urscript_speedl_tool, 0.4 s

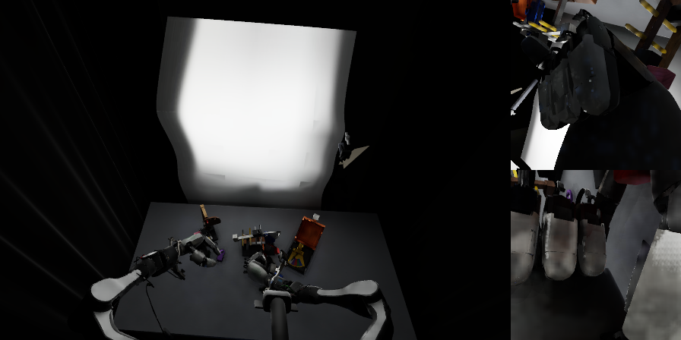R 73 1128 520, 11 72 69, 98 5 -20, 22, tips 31 99 74, 33 50 79, 25 75 10, 40 75 -2, 55 74 -17. L -123 998 456, 99 -13 -10, 15 46 88, 44, tips 33 -109 71, 34 -39 74, 16 -73 11, 30 -72 -4, 44 -72 -18. Camera 1166, 2 73 68, 100 -3 0

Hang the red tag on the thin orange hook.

speedl(in_tool([0.001, -0.001, 0.001, -0.02, 0.01, -0.02]), a=5) # right
rq_move(237) # right
set_thumb([0.000, 0.000, 0.000]) # right
set_index([0.000, 0.000, 0.000]) # right
set_middle([0.000, 0.000, 0.000]) # right
set_ring([0.000, 0.000, 0.000]) # right
set_little([0.000, 0.000, 0.000]) # right
speedl(in_tool([0.000, 0.000, 0.000, 0.00, 0.00, 0.00]), a=5) # left
rq_move(141) # left
set_thumb([0.000, 0.000, 0.000]) # left
set_index([0.000, 0.000, 0.000]) # left
set_middle([0.000, 0.000, 0.000]) # left
set_ring([0.000, 0.000, 0.000]) # left
set_little([0.000, 0.000, 0.000]) # left
